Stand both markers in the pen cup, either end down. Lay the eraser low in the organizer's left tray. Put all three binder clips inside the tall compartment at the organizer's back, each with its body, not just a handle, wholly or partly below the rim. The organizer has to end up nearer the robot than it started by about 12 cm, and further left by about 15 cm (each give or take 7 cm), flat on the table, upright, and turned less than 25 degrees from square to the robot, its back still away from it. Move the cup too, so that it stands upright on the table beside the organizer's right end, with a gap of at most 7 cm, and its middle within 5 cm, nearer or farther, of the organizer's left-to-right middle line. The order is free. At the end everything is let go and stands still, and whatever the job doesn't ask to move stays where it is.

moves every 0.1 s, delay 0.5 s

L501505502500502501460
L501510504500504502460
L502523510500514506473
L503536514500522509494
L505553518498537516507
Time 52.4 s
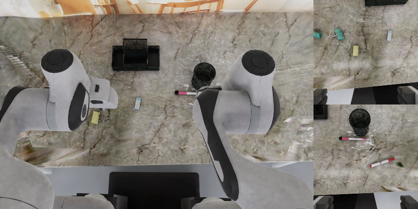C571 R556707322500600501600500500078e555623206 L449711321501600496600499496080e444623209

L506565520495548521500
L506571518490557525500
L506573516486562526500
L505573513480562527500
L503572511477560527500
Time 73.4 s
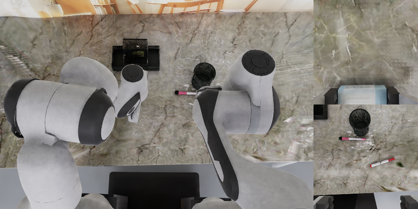C571 R556707322500600501600500500078e555623206 L484780351501600501514499599050e454636294

L463475563497496488500
L466481567497496487500
L470485569497497486500
L476491564496498487500
L481495560496498488500
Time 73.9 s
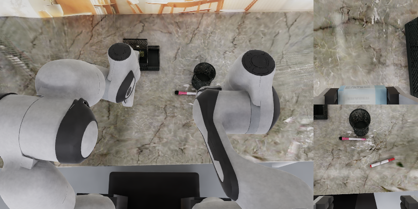C571 R556707322500600501600500500078e555623206 L477760362507600503508496600050e447628285

L487508550497499489500
L492518542498500490500
L497527528498501491500
L500530518498501492500
L503524510498501493500
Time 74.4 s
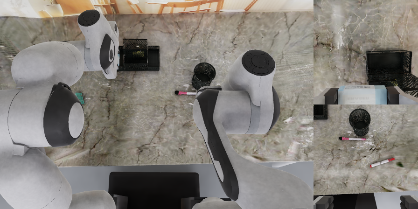C571 R556707322500600501600500500078e555623206 L462752386517598503500497600050e440633291

L504515507499501494500
L504506505500501495500
L503499504500501496500
L503496503501501496500
L503496502501501496500
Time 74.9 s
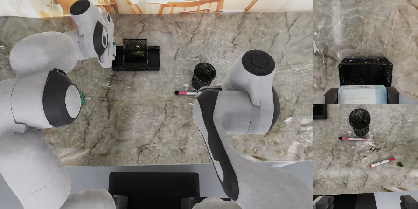C571 R556707322500600501600500500078e555623206 L458760398523597502498499600050e435642301

L503496502500501496500
L503496501500501497500
L503497501500501497500
L502498500
L502498499
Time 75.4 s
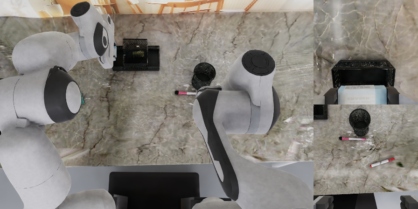C571 R556707322500600501600500500078e555623206 L458763399525597501498500600050e434646304

L501499499
hold
hold
hold
hold
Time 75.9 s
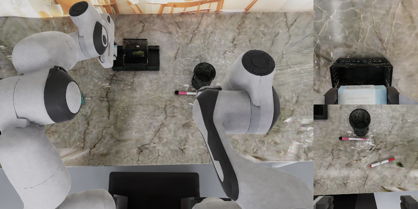C571 R556707322500600501600500500078e555623206 L459763400527596501498499600050e434646304

hold
hold
L502506500
L503512499
L504521500
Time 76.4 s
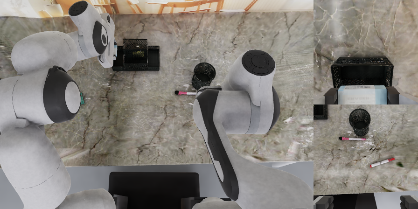C571 R556707322500600501600500500078e555623206 L459762400528596500499500600050e434646304

L505528501
L506530503
L506529504
L505525505
L504520506503500502500
L502514506503500502500
L501510505502501503500
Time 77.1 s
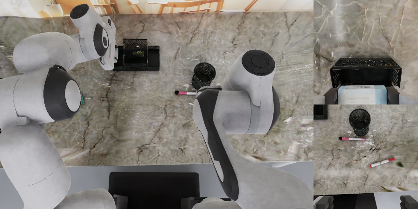C571 R556707322500600501600500500078e555623206 L460767399529596499499502600050e433648305

L500507505502501503500
L499504504502501503500
L498503504502500503500
L498503503502500503500
L498503503502500503500
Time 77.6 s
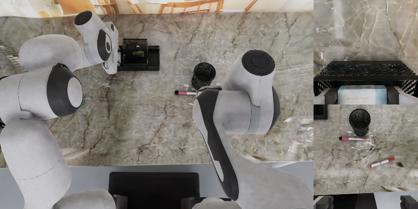C571 R556707322500600501600500500078e555623206 L462775399530595499498502600050e433652309

L499503503502500503500
L499503502
hold
hold
hold
hold
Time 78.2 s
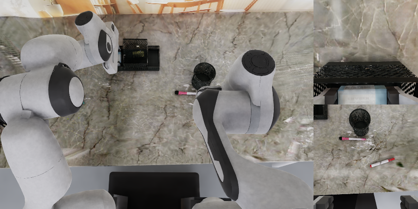C571 R556707322500600501600500500078e555623206 L462776399529596500499501600050e434653309

hold
hold
hold
L500499499500500500514
L500499499500500500506
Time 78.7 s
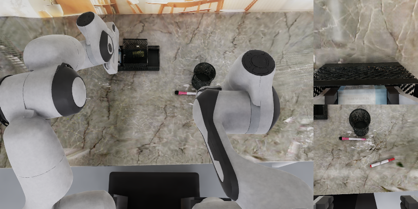C571 R556707322500600501600500500078e555623206 L462776400528596501499500600050e435653310

hold
hold
hold
hold
L500492499
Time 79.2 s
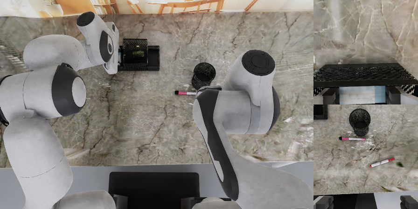C571 R556707322500600501600500500078e555623206 L461776400527596501499500600054e435653309

L499486499
L497466499500500500495
L495447499500500500495
L497433496499500505493
L501428493498500508493
L513441490497500512495
L500500500500500500493
L500500500500500500493
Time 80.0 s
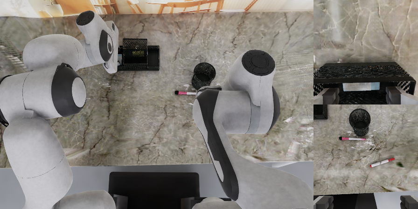C571 R556707322500600501600500500078e555623206 L461774401527596502499499600050e435652308

L494510499499500498493
L494505499
hold
L501498501
L501498501
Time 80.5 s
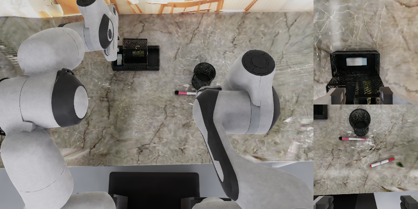C571 R556707322500600501600500500078e555623206 L462755403520598503498497600031e439643302

L497499496501501498511
L493499491501500497511
L481501476501498496507
L471502460501496495500
L457501440502492493500
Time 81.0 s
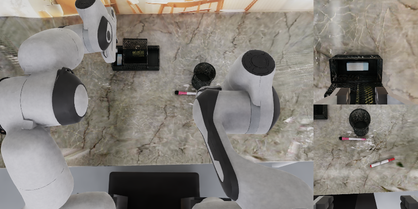C571 R556707322500600501600500500078e555623206 L461757403520598502497498600029e438644303

L449499426503489490500
L445497416503487488500
L444497411503486488500
L449496415502487489500
L455496420502488490500
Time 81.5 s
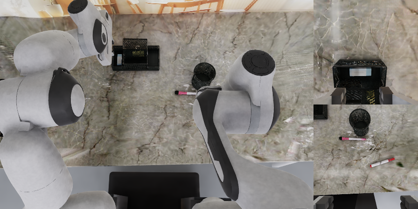C571 R556707322500600501600500500078e555623206 L455759399525597504495497600038e436642300

L463496431501491492500
L470496440501493494500
L479495451500495495500
L485495459500497496500
L492494469500499497500
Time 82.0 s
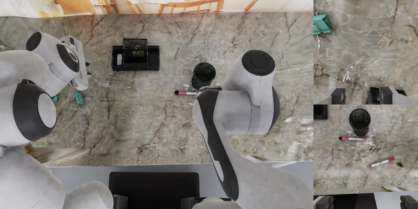C571 R556707322500600501600500500078e555623206 L432761375539591512477497597038e426633288

L496494476
L501494483
L504494488
L505495490
L505495491
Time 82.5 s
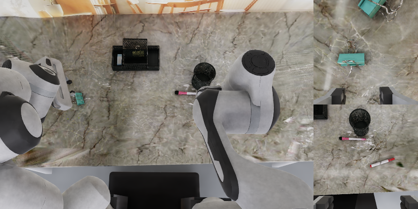C571 R556707322500600501600500500078e555623206 L419762358544588517467498594038e422628278

L505495491
L505495491
L504496492
L502496495
L501498497
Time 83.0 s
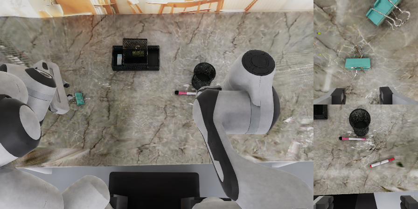C571 R556707322500600501600500500078e555623206 L417761355544588517467498594038e422627276

hold
hold
hold
L500501502
L500501502
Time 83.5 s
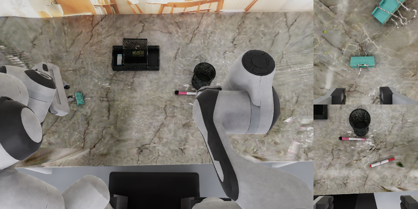C571 R556707322500600501600500500078e555623206 L418760353545588517468499595038e424626275

L500501502
L500501502
L500501502
L499501502
L499501502
L499501502
L499501502
L499501502
L499501502
L499501502
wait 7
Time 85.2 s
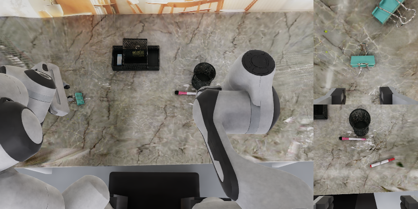C571 R556707322500600501600500500078e555623206 L418760353545588517468498595038e424626275

L500506499
L501513499
L501524500
L501534501500501500500
L501535502
L501534503
L500526504
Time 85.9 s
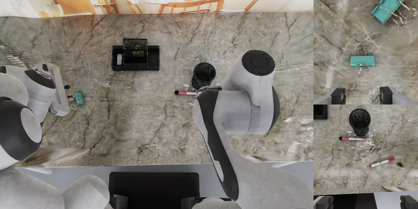C571 R556707322500600501600500500078e555623206 L418761353546587517468499595038e423627276

L499519504
L499511504
L499505503
L499502502
L499501502
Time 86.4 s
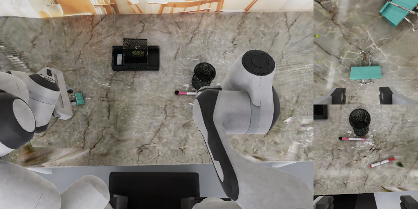C571 R556707322500600501600500500078e555623206 L419770352547587515468501595038e418631281

hold
hold
hold
hold
hold
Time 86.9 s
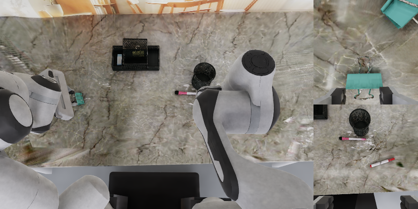C571 R556707322500600501600500500078e555623206 L419774353548587515468501595038e415634283

hold
hold
hold
hold
hold
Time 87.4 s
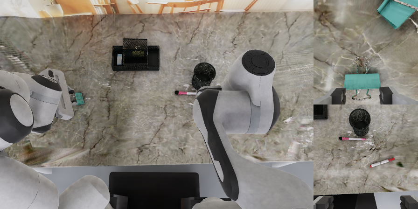C571 R556707322500600501600500500078e555623206 L419774353546587516468499595038e415634284

hold
L500500499500500500462
L500500499500500500462
L500500499500500500477
L500500499500500500481
L500500499500500500481
L500500499500500500481
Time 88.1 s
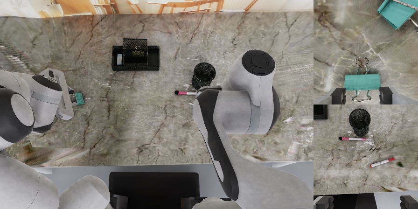C571 R556707322500600501600500500078e555623206 L419774353546587516468499595031e416634284

L500493499
L500486499
L507473506497497501490
L513460512494494502490
L528452525487487503490
L527458523487488504490
L534458530483485505490
L526469522486487504490
L527472527483483505490
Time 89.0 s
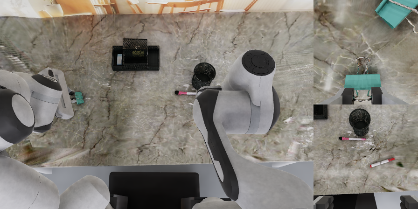C571 R556707322500600501600500500078e555623206 L419772354545588517467499594019e417633283

L522477524484483505490
L528476531480479507490
L525478528482481507490
L530477535480476510490
L525481531482478510490
